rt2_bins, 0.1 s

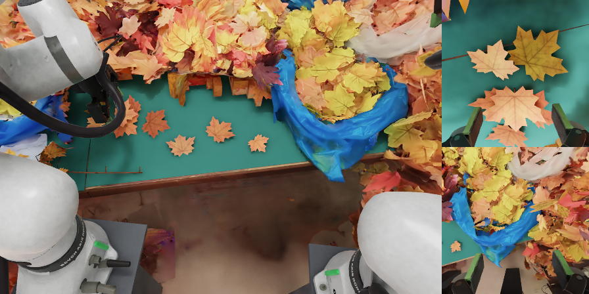R 347 -358 401, 49 -1 -87, 2 -100 2, 86. L 375 316 35, 4 -15 -99, 100 7 3, 86. Camera -119 -9 703, 52 3 -85, 11 -99 3

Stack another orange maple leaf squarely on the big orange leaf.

0 128 128 128 128 128 128 0 128 128 124 128 128 128 0
